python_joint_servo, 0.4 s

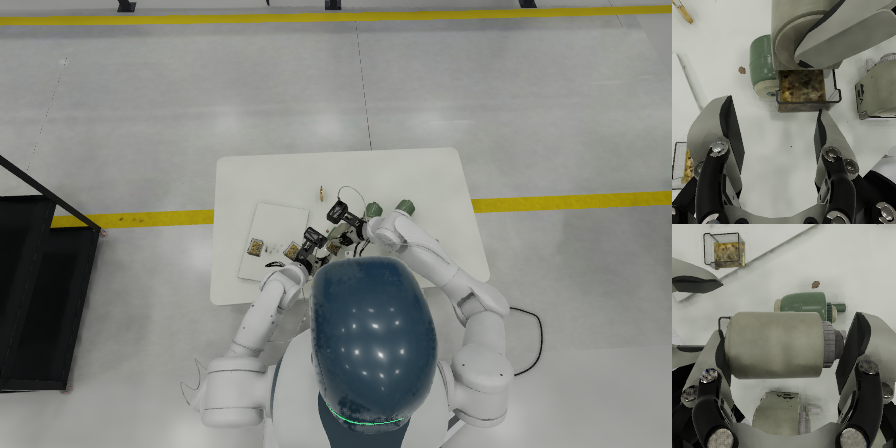R joints -44 -64 37 -93 -34 -4 63, 474 11 160, 31 57 -76, 81 -58 -10, 86. L joints 92 -69 -66 -116 70 -6 -44, 424 71 127, 67 -49 -56, -60 -80 0, 59. Camera -5 60 1298, 41 -3 -91, -3 -100 2
right.servo_j([-0.762, -1.114, 0.651, -1.630, -0.602, -0.069, 1.099])
right.gripper.move(0.086)
left.servo_j([1.600, -1.198, -1.159, -2.019, 1.227, -0.110, -0.770])
left.gripper.move(0.059)

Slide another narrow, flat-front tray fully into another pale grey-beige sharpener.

right.servo_j([-0.763, -1.115, 0.652, -1.631, -0.603, -0.071, 1.099])
right.gripper.move(0.045)
left.servo_j([1.504, -1.250, -1.130, -1.919, 1.240, -0.114, -0.772])
